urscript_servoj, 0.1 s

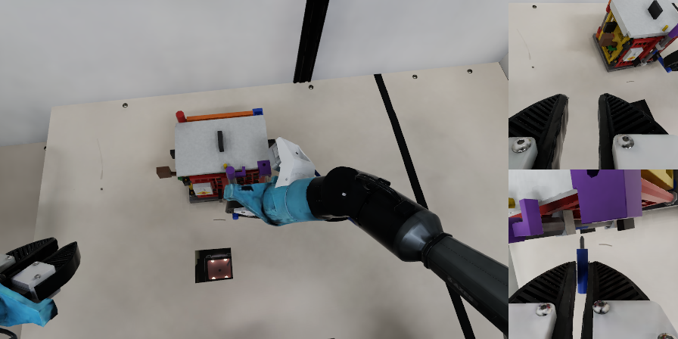R joints 26 93 -57 46 34 5, 314 -19 102, 26 58 -77, -11 -77 -63, 9. L joints 25 52 -39 -50 62 58, 253 231 199, 65 -44 -62, -36 -90 26, 23. Camera 119 -21 686, 41 -5 -91, -13 -99 0
servoj([0.4477, 1.6175, -0.9885, 0.8085, 0.6004, 0.0861]) # right
rq_move(232) # right
servoj([0.4393, 0.9099, -0.6764, -0.8749, 1.0764, 1.0130]) # left
rq_move(194) # left

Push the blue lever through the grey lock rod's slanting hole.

servoj([0.4486, 1.6111, -0.9886, 0.8119, 0.6036, 0.0790]) # right
rq_move(255) # right
